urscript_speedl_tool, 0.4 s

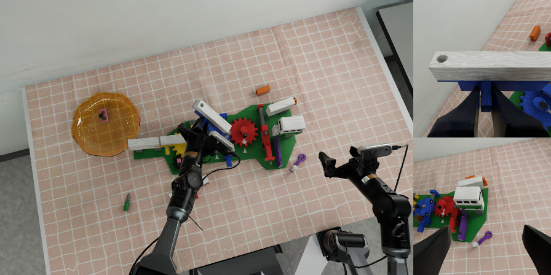R 374 920 197, -23 68 69, 97 13 19, 90. L -14 964 302, 15 44 88, 69 59 -42, 12. Camera 1180, 0 97 26, 100 0 0

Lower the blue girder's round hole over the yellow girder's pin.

speedl(in_tool([0.000, 0.000, 0.000, 0.00, 0.00, 0.00]), a=5) # right
rq_move(29) # right
speedl(in_tool([-0.091, 0.151, 0.017, -0.05, -0.38, -1.00]), a=5) # left
rq_move(255) # left
